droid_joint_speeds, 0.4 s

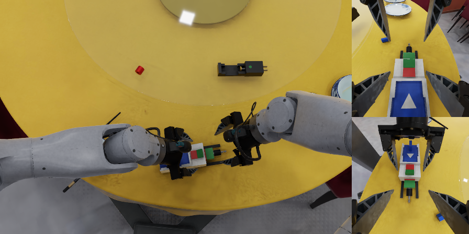R joints 15 -52 -70 -92 55 -18 30, 336 -155 75, -12 52 -85, 97 24 1, 76. L joints 38 -54 7 -100 -50 29 -3, 315 -77 37, 15 -63 -77, -97 -24 1, 81. Camera 130 -48 940, 31 3 -95, 8 -100 0

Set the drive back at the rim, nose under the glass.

[0.00, 0.00, 0.00, 0.00, 0.00, 0.00, 0.00, 0.08, 0.00, 0.01, 0.01, -0.02, 0.01, -0.01, 0.02, 0.40]
